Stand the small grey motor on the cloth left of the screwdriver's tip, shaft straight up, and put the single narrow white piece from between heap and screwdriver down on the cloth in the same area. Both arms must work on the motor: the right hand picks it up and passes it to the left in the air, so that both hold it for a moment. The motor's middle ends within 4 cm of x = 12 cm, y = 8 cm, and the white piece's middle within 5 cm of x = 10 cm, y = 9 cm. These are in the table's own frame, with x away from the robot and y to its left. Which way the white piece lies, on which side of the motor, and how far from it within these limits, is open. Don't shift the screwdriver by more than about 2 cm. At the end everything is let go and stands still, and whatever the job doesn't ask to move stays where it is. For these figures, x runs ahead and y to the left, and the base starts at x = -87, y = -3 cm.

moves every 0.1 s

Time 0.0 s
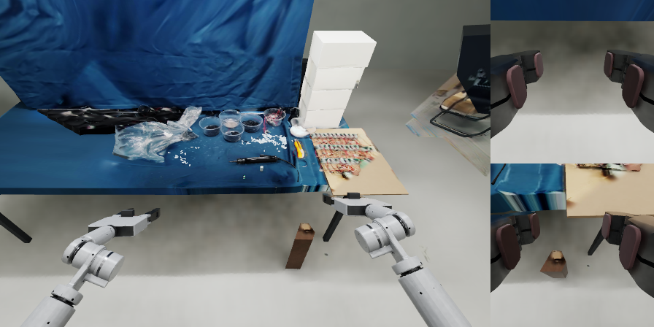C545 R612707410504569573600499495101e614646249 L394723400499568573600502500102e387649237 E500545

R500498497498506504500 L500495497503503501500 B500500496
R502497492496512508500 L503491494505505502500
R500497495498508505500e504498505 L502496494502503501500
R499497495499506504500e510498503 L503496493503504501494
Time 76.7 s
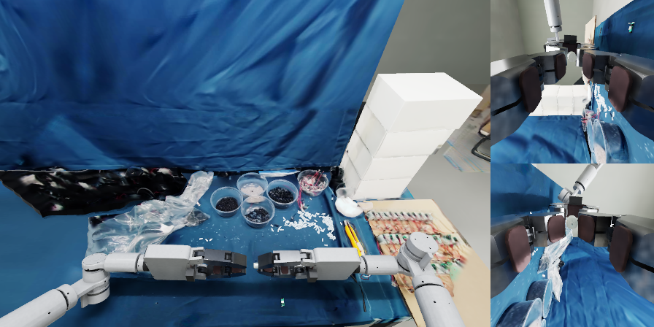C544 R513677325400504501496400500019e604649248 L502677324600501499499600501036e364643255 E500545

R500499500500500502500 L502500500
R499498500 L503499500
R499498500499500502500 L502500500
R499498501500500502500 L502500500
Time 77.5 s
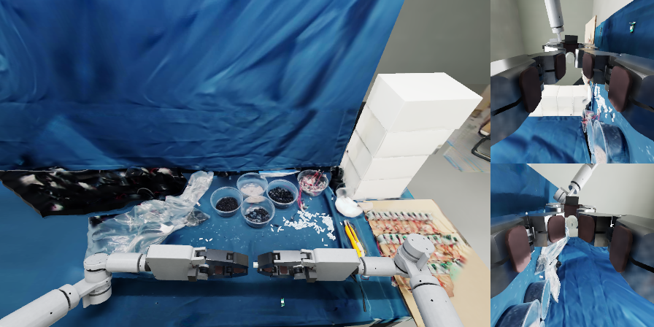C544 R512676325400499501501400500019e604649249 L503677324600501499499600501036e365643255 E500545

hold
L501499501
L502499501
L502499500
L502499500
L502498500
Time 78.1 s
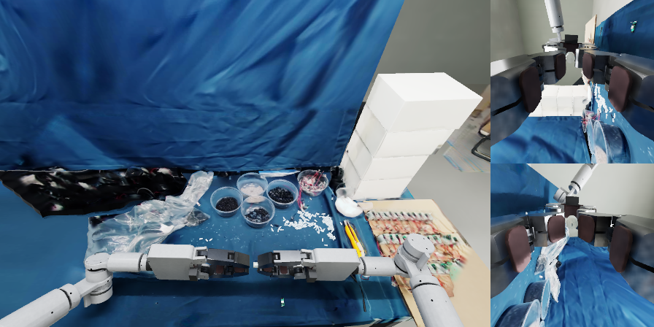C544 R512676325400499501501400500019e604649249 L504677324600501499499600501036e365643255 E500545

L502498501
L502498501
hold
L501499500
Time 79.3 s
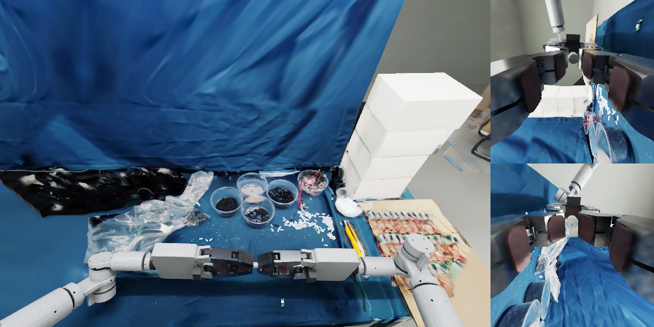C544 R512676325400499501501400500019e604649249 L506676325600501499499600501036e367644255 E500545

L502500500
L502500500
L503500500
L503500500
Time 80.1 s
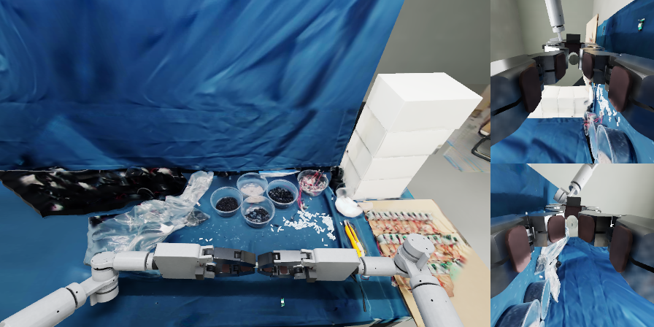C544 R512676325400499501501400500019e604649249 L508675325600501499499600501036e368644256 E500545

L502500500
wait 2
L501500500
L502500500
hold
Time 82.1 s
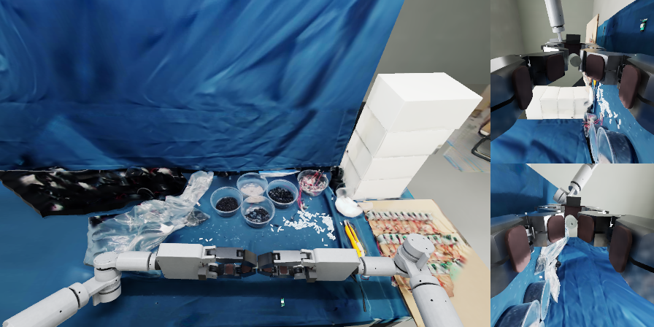C544 R512676324400499501501400500019e604649249 L510675325600501499499600501021e369644256 E500545

hold
hold
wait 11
R500500500500500500508
R500500500500500500508
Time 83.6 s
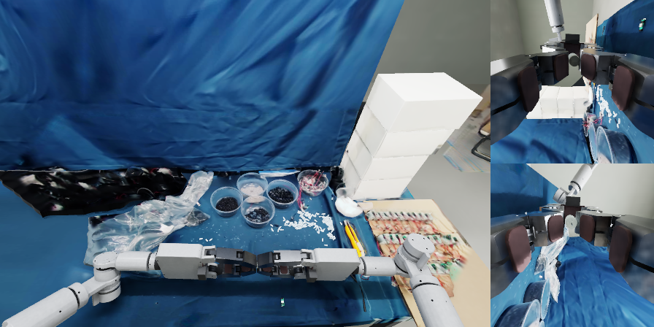C544 R512676325400499501501400500023e604649249 L510676325600501499499600501021e369644256 E500545

R500500500500500500508
R501500500500500500506
R501500500500500500508
R500500500500500500506
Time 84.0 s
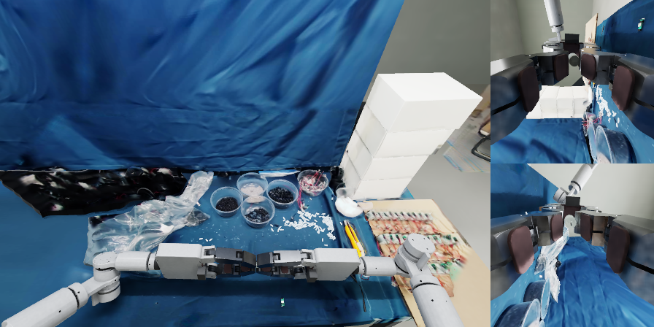C544 R513676325400499501501400500035e605649249 L510676325600502499498600501021e368644256 E500545

hold
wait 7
R500501500 L500500501
R500501501
R500501500500500500491
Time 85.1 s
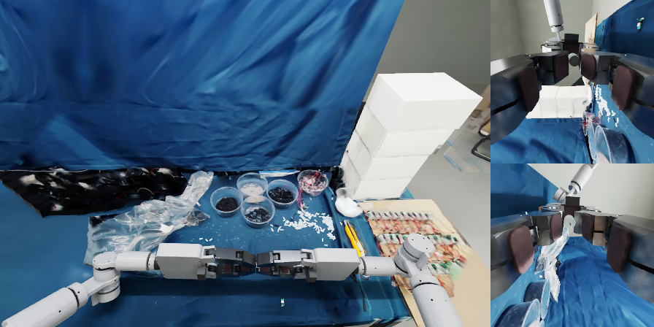C544 R513676325400499501501400500034e605649250 L509676325600502499498600501021e368644256 E500545

R500501500500500500492 L500499500
R499501500
hold
R499500500500500500493
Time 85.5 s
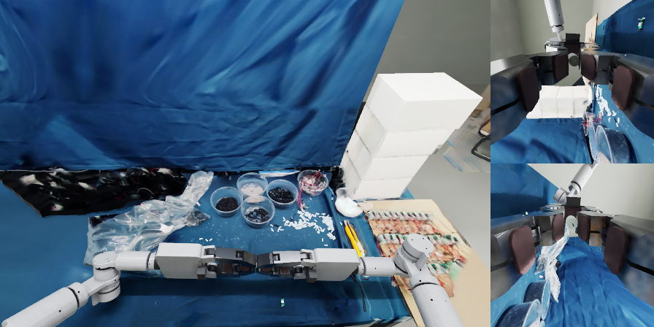C544 R512676325400499501501400500029e605649250 L509676325600502499498600501021e368644256 E500545

R499500500500500500494
hold
hold
hold
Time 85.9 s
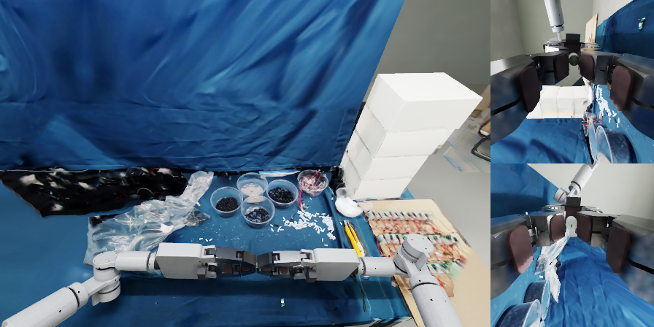C544 R512676325400499501501400500022e604649250 L510676325600502499498600501021e368644256 E500545

hold
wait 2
L500500500500500500508
L500500500500500500508
L500501500500500500508
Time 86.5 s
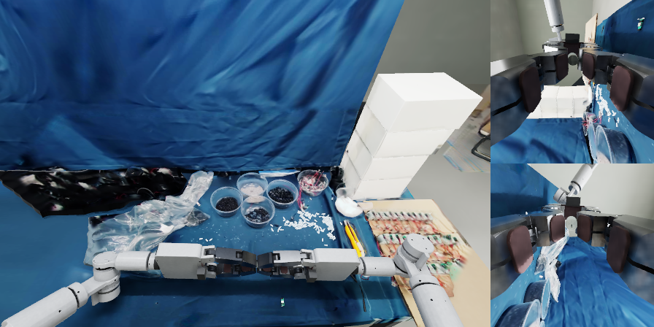C544 R512676325400499501501400500022e605649250 L509676325600502499498600501029e368644256 E500545

L500500500500500500505
L500500500500500500506
L500500500500500500505
hold
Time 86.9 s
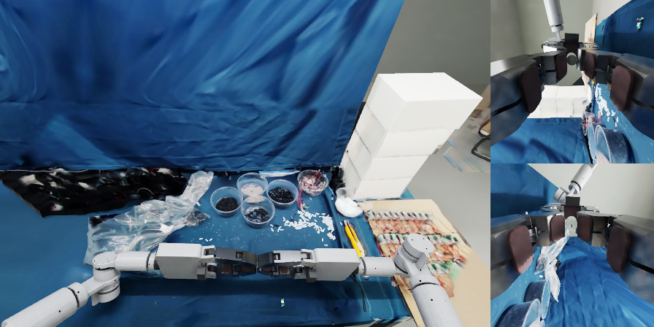C544 R513676325400499501501400500022e605649250 L509677325600502499498600501035e368644256 E500545

L501499500
L501499500
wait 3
R500500500500500500496 L499500500
hold
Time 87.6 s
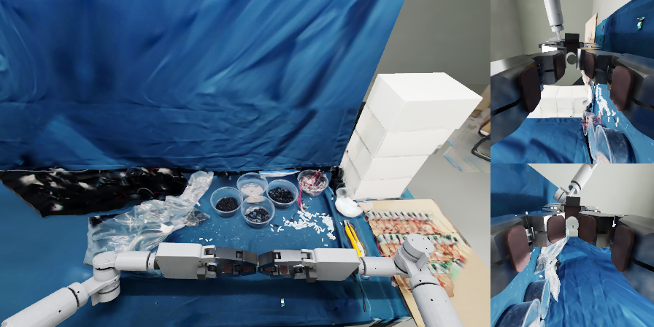C544 R513676325400499501501400500018e605649250 L509676325600502499498600501038e368644256 E500545

R500500500500500500505 L498500500
L497500500
L496500500
L496500500
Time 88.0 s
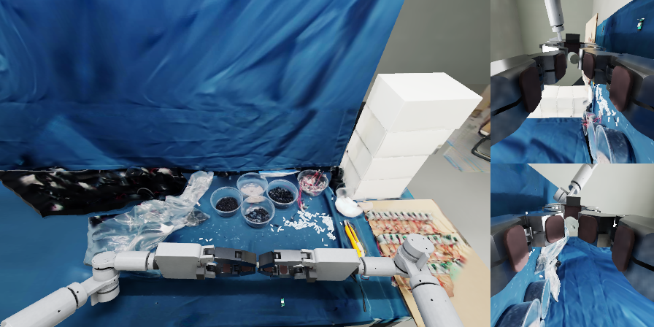C544 R513676325400499501501400500016e605649250 L509676325600502499498600500037e368644256 E500545

L495500500
L494500500
L494501500
L495501500
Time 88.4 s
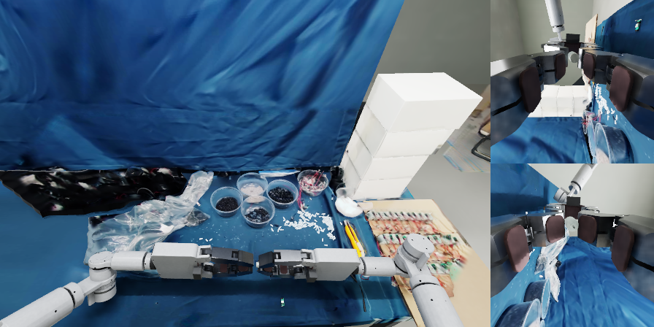C544 R513676325400499501501400500017e605649250 L507676325600502499498600500037e367644256 E500545

L496500500
L497500500
L497500500
L496500500
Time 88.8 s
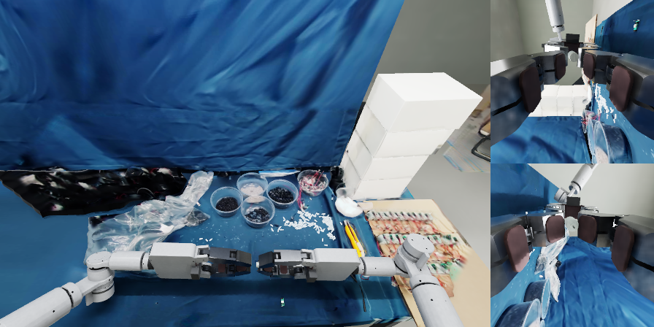C544 R513676325400499501501400500017e605649250 L505676325600502499498600500037e366643256 E500545

L496500500
L497500500
L498500500
L498500500
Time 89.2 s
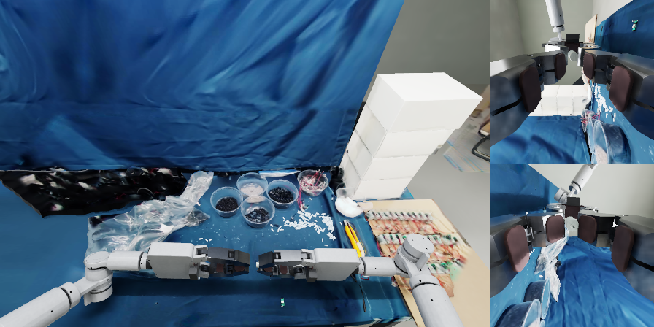C544 R513676325400499501501400500017e605649250 L504676325600502499498600500037e365643255 E500545

L498500500
L498500500
L497500500
L497500500
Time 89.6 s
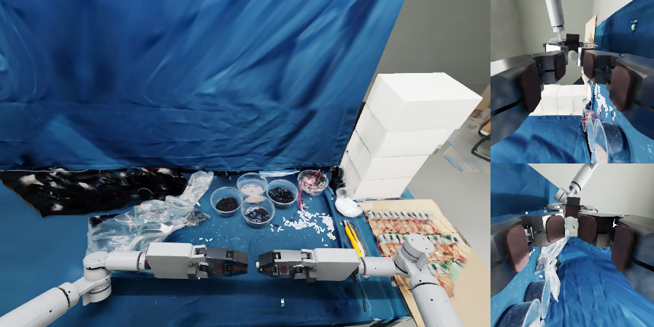C544 R513676325400499501501400500017e605649250 L503676325600502499498600500037e365643255 E500545

L498500500
L498500500
L498500500
L498500500
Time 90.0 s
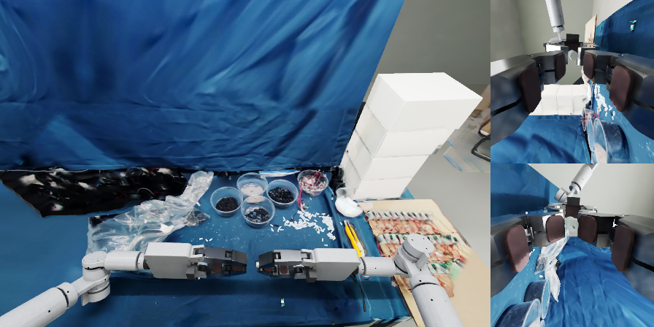C544 R513676325400499501501400500017e605649250 L502676325600502499498600500037e364643255 E500545

hold
hold
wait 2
R501501504500500498500 L494500500
R502502507500500497500 L488500499
